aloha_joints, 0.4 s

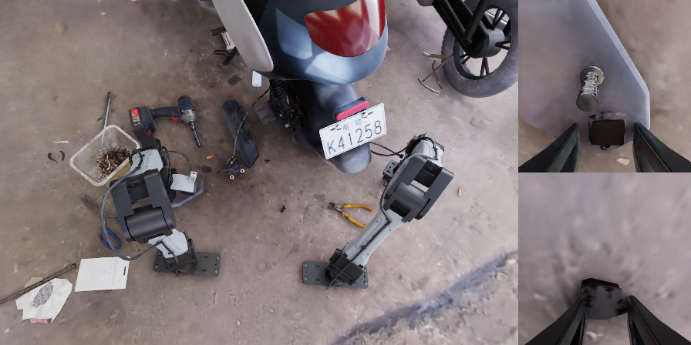R joints -33 121 86 -56 0 -1, 326 -444 13, 0 1 -100, -53 -85 0, 36. L joints 24 90 49 -50 0 108, 219 326 31, -1 0 -100, -99 -10 1, 44. Camera -149 18 952, 46 1 -89, 7 -100 2
[0.410, 1.565, 0.849, -0.869, -0.007, 1.878, 0.45, -0.582, 2.104, 1.503, -0.973, -0.003, -0.025, 0.37]

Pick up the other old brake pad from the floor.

[0.384, 1.452, 0.952, -1.083, 0.103, 1.811, 0.57, -0.713, 1.701, 1.109, -0.978, -0.379, -0.097, 0.31]
